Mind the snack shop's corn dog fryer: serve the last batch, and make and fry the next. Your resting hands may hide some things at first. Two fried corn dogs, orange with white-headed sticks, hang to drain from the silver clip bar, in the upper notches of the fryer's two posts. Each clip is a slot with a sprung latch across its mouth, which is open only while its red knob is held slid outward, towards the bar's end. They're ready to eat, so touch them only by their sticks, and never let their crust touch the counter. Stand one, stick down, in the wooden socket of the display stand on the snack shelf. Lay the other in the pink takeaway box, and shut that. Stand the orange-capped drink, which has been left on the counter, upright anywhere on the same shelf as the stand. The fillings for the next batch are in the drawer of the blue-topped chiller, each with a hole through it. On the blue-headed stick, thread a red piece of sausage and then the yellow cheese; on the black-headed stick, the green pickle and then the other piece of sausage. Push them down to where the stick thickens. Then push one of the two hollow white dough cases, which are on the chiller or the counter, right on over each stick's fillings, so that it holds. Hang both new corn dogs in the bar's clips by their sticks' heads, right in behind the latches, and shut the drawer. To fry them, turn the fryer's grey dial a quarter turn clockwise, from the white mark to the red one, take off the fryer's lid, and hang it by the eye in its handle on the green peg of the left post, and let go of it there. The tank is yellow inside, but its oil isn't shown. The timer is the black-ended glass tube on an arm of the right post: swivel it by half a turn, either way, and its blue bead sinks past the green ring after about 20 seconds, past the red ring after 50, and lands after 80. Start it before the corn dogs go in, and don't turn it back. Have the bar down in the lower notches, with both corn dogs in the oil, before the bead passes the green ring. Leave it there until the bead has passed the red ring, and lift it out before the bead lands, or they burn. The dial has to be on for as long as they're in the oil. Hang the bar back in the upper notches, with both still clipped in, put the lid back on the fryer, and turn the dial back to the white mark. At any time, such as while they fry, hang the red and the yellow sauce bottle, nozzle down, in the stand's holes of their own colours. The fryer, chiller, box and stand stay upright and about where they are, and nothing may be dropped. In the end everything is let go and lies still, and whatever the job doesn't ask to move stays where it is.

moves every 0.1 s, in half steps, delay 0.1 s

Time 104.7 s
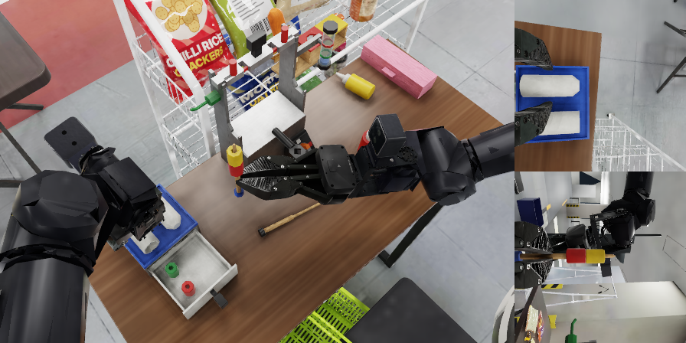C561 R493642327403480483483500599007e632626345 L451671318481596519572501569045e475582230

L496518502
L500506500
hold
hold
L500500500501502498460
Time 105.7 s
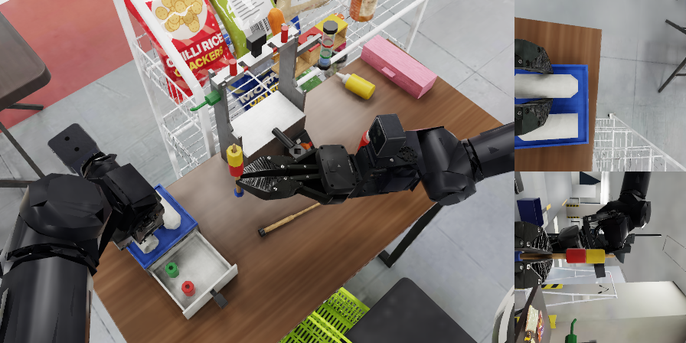C561 R493642327403480483483500599007e632626345 L450675318482597519572500569031e476582231

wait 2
L502472501
L502446501
L506418518517510501490
L512406530530518503490
L522392533543524506490
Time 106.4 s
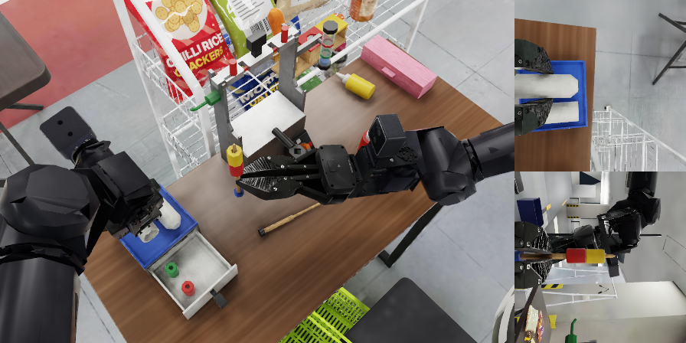C561 R493642327403480483483500599007e632626345 L453663321483595526576495565031e475579226

L536380541552528508490
L548380533555528510490
L556384529556528513490
L565390521557528514490
L570394517559528516490
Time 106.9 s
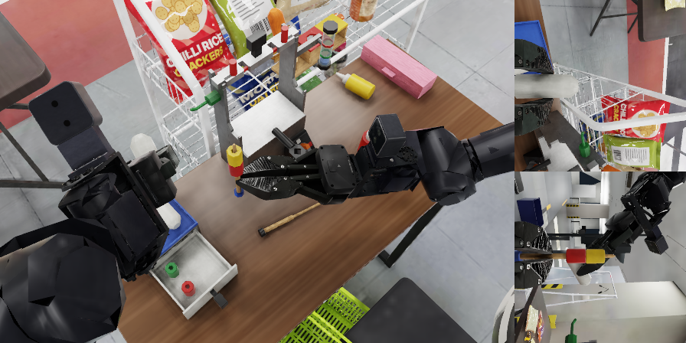C561 R493642327403480483483500599007e632626345 L464632332489568572590477536031e478571203

L578404508562526521490
L584414503567524522490
L588444488565522521490
L583464481565520521490
L570498476558516517490
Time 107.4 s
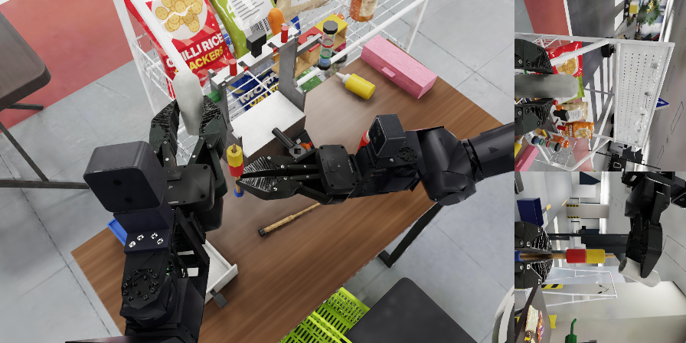C561 R493642327403480483483500599007e632626345 L483604335500510599599486501031e485569189

L557516476552512515490
L537526478537506511490
L525524484525504507490e513574523
L512514491512502501490e513544505
L502510497
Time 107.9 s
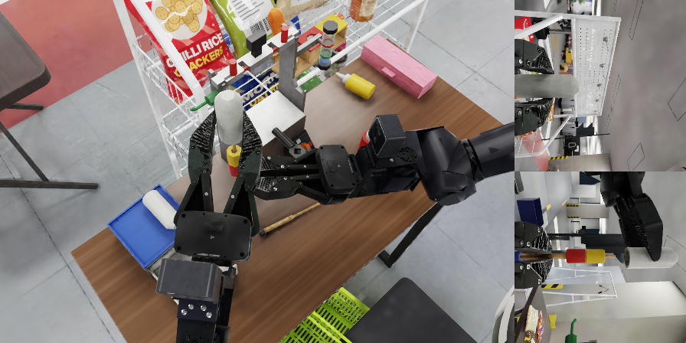C561 R493642327403480483483500599007e632626345 L494605330509475596600500491031e485586197

hold
hold
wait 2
L500512500
L500524500
L501530498
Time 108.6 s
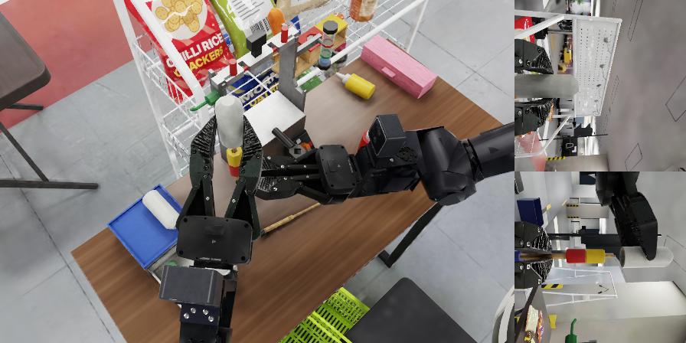C561 R493642327403480483483500599007e632626345 L493607330509474596600500491031e486589197

L502528497497500500490
L503524500
L503522500
L503522500
L501522498
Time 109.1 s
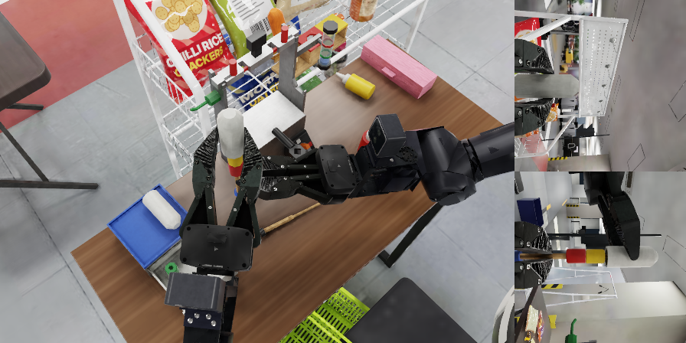C561 R493642327403480483483500599007e632626345 L494613330508475596600500491031e487592199

L501526498
L503534500
L502538501
L503536500
L501534498
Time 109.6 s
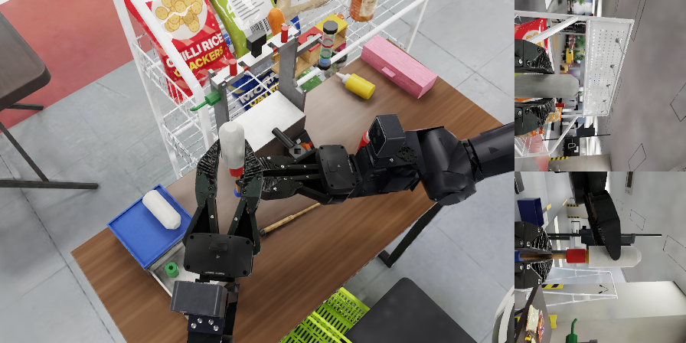C561 R493642327403480483483500599007e632626345 L494620330509475596600500491031e488596201

L501532498
L503532500
L503530500
L500520500
L500516500
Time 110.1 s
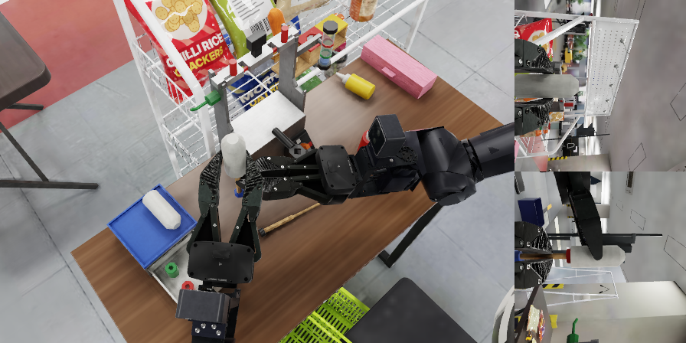C561 R493642327403480483483500599007e632626345 L494626330509474596600500491031e490601203

L500508500
L500508500
L501508498
L501508498
L500506500
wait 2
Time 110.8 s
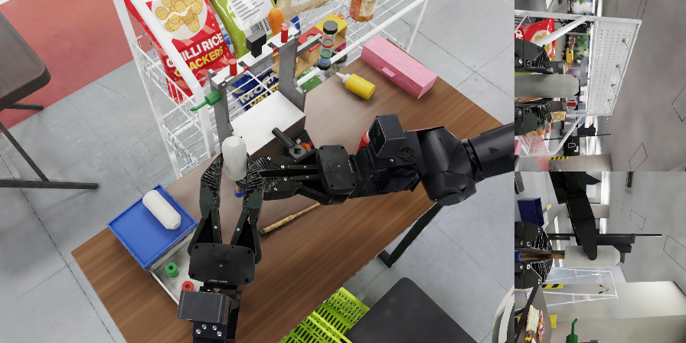C561 R493642327403480483483500599007e632626345 L494627330509475596600500491031e490601204

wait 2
L500500500500500500514
L500500500500500500513
L500500500500500500512
R500506503 L500494500501500498505
R500508503 L500494500
R500506503 L501496498
